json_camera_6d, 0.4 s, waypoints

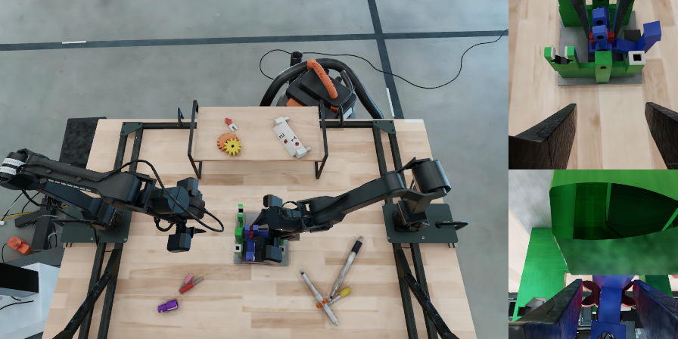R 0 184 965, -70 28 66, -5 90 -44, 36. L -138 139 880, 59 36 72, -5 91 -42, 49. Camera 1042, -2 -43 -90
{"right": {"position": [0.000, 0.184, 0.965], "rotation": [0.715, 0.338, 0.612, -0.049, 0.897, -0.438], "gripper": 0.036}, "left": {"position": [-0.138, 0.139, 0.880], "rotation": [0.805, -0.217, -0.553, -0.046, 0.906, -0.422], "gripper": 0.049}}

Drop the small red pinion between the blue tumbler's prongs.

{"right": {"position": [0.000, 0.185, 0.966], "rotation": [0.716, 0.342, 0.609, -0.051, 0.895, -0.443], "gripper": 0.026}, "left": {"position": [-0.138, 0.139, 0.880], "rotation": [0.806, -0.211, -0.553, -0.051, 0.906, -0.420], "gripper": 0.050}}
